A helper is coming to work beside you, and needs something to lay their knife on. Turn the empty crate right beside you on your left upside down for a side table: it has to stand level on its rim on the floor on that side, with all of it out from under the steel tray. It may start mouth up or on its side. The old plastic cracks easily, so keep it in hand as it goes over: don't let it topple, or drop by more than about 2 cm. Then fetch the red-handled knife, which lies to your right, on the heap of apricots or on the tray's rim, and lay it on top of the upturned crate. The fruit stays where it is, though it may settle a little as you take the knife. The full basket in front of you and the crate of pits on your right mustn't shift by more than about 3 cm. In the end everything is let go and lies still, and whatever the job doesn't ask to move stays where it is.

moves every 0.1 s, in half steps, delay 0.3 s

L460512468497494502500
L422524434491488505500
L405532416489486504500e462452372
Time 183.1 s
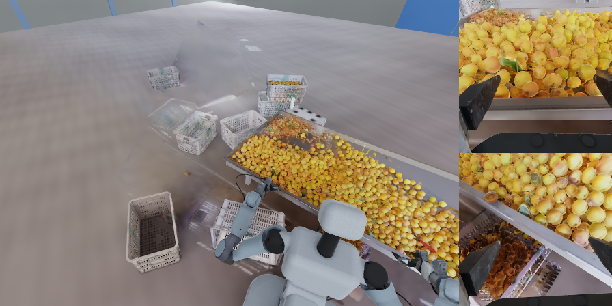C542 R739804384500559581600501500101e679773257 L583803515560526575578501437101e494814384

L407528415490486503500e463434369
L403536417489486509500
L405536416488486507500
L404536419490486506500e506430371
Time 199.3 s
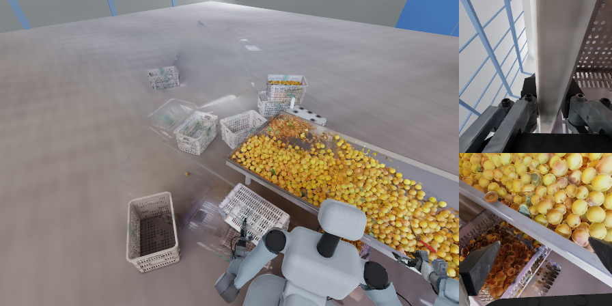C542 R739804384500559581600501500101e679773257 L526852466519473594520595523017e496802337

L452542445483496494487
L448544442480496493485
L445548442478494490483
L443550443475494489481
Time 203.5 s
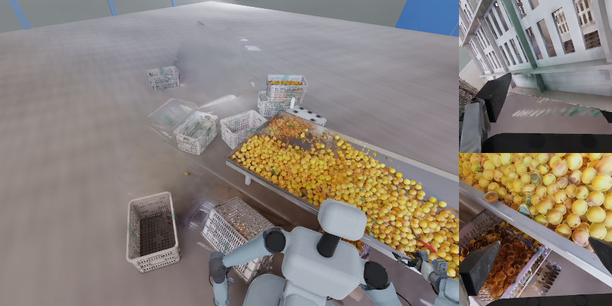C542 R739804384500559581600501500101e679773257 L488903426500519598577563488079e483798364

L517526546e527528475
L512522544503496501500
L508522546500496500500
L513524550500496500500
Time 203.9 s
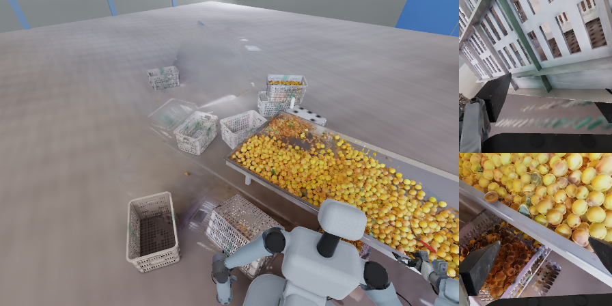C542 R739804384500559581600501500101e679773257 L495911432504520598577562484080e487804364

L520526551499498498500e522526501
L520528546e522524499
L512524541500498500500
L504526535496496498500
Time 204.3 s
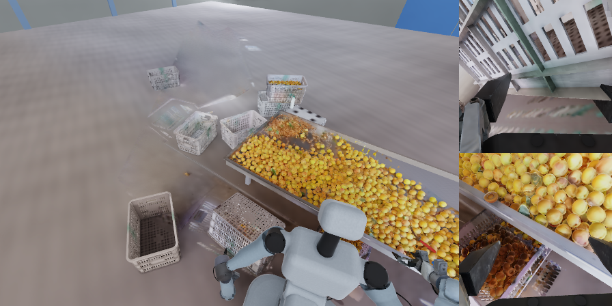C542 R739804384500559581600501500101e679773257 L501918439504523597577561482080e491809364

L500526528495496496500
L498530520493494492500
L497536518491494492500
L495532519491494492500
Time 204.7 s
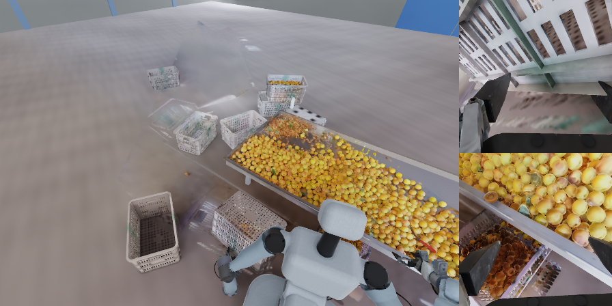C542 R739804384500559581600501500101e679773257 L505925444506527596579558479080e495813364

L495528519492492491500
L489514518495492491500e510504481
L484506516493492492500
L480502505496494498500
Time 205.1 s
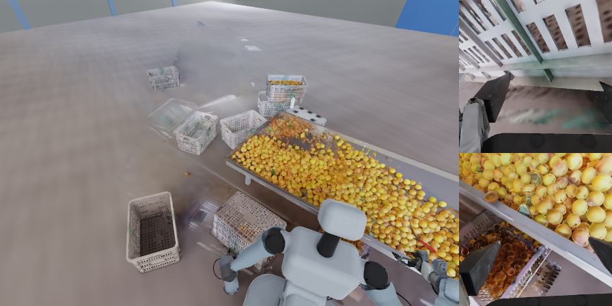C542 R739804384500559581600501500101e679773257 L507934445506535594583551476081e497815365

L480500498
L476500491
L472500484499494503500
L469500479499494503500e512500461
